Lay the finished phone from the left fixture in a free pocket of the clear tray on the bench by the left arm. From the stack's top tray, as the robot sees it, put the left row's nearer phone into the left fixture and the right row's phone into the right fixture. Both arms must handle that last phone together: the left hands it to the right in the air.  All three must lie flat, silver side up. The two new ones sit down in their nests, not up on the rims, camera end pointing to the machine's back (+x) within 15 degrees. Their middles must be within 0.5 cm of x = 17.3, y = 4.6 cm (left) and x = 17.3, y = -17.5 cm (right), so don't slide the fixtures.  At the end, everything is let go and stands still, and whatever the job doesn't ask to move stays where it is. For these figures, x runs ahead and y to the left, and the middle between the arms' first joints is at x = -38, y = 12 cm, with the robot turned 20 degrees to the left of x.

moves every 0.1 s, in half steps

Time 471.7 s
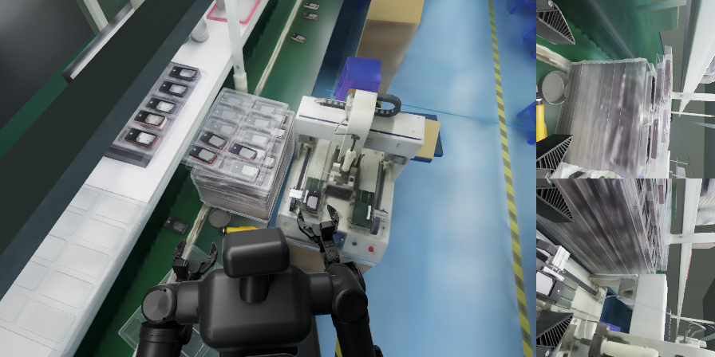C560 R540775380483524595598496519108e561753233 L430777348511525596599497489108e420727208

R501506502497502500492 L500490500504500499494
R501512504496504501493 L502480499508500501494
R499520508490510503487e524510522 L504464495516500501489e460486503
R498530511484514502490e530516533 L505450494523500500491e446486506
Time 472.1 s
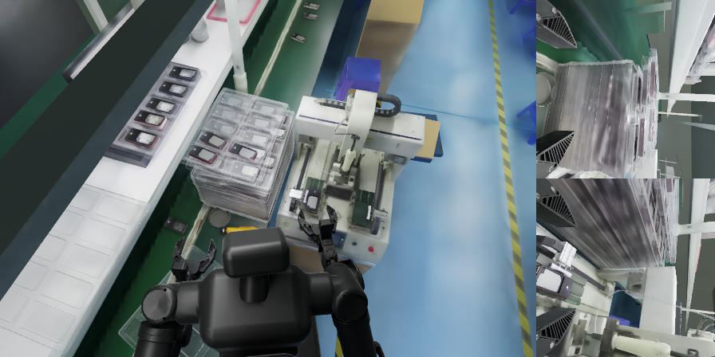C560 R542780380489531595599498512098e562755235 L430770348511515598599499489100e417725208

R494532515483512501486 L510442493527504499488
R495536516482516503490 L507436492529502498492
R495524514488512504494e505526539 L505454494520500500495e470500507
R494524515488512504491e511526547 L504454495523500500492e464506512
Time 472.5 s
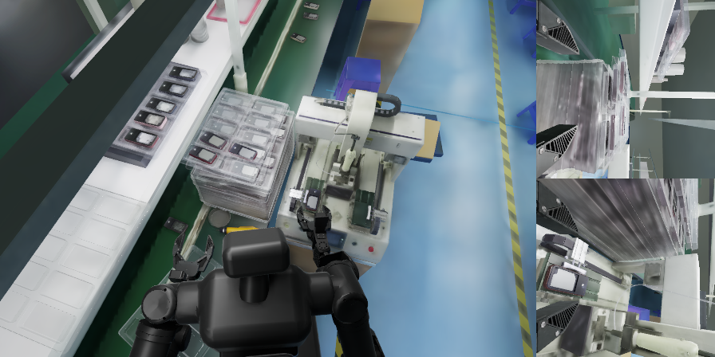C560 R541786383497540591600501503087e562760241 L431759347511499599599500489091e413725209

R501540517480516500492 L510438493528504501493
R495528516484512502494 L505452496522500499495
R495522519488514504490e488528550 L505450496522500499492
R499538516482518503492e484528558 L504438495528500501494e484522515
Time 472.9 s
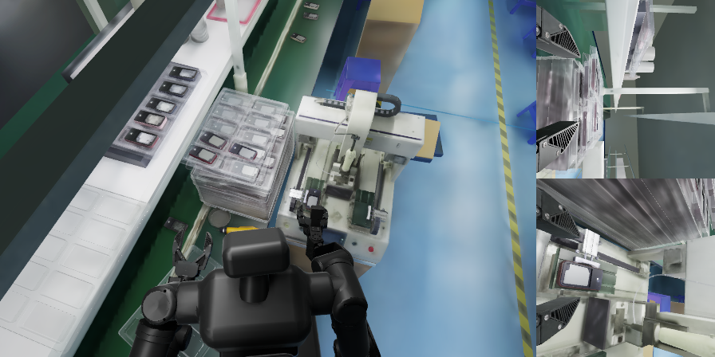C560 R542795385508554584599502490076e558766252 L432745345512478597599503488082e411728210

R497530515486510501494 L503450498523500500495e477520515
R498526517487512503492 L508450497523502500492
R501538517482518503494 L506436495528500501493
R499528516485514504495e486516551 L502450496523500500495
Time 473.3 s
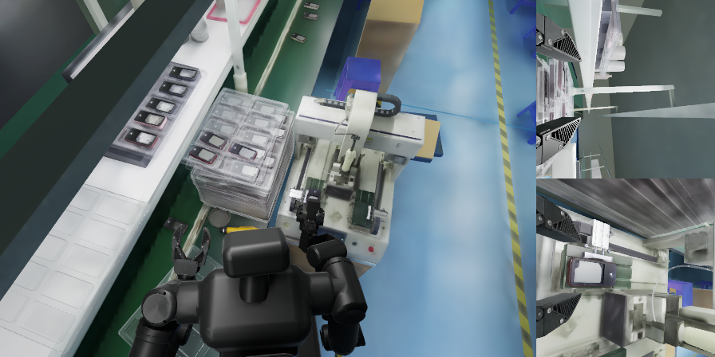C560 R542802387515564576598501480068e550771261 L433734344513461591599505489074e409733213

R498520514490510503500e507510545 L502452496522500499492e491526517
R508520514492510499500 L504446495524500499493e489528521
R500520510491508502500 L505448496523502500495
R498512507494506502500e508504524 L503472500513500500500
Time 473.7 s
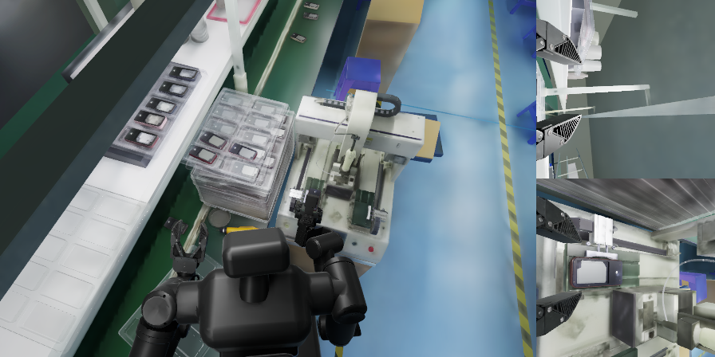C560 R542806389519569570596501473067e549773268 L434724343513448584599507489067e408738217

R501506504e526500521 L502476499511500502500
R504506505496502498500 L500474497513500500500
R500508503 L502474499513500500500
R498504504e527498512 L502480499510500500500
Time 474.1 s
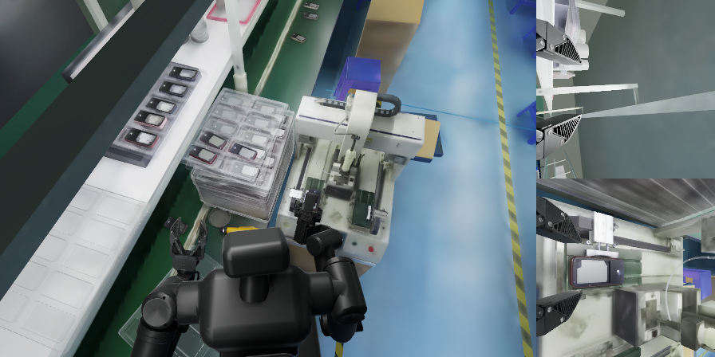C560 R542807390520570569596500472067e552773271 L434719343513441580599508490067e408741219

R500504500498502501500e540496512 L502484499507500500500e487508510
R503504500 L500488500e486504508
L503488498506500501500
L502486499507500500500
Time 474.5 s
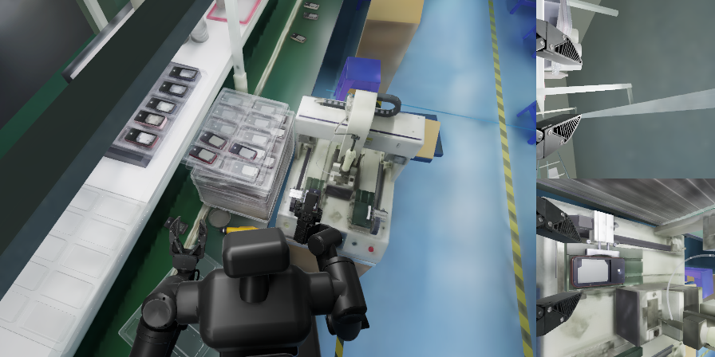C560 R543808390521570568596500471067e557772272 L434716342513438577599508490067e407742220

Re540494512 L500486500507500500500
Re551490517 L500490500
R504502502
hold
